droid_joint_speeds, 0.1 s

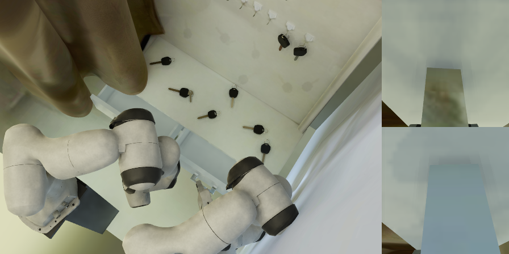R joints -19 67 -5 -138 101 80 -68, 302 -152 81, 58 81 -1, -1 0 -100, 18. L joints -47 65 -1 -133 83 91 -62, 305 190 83, 65 76 -1, -1 0 -100, 18. Camera 45 -295 1781, 24 16 -96, 57 -82 0

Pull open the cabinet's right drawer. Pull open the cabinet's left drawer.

[-0.05, 0.09, -0.05, -0.09, -0.11, -0.05, -0.18, 0.84, -0.08, 0.04, -0.11, -0.08, -0.15, -0.04, -0.13, 0.83]
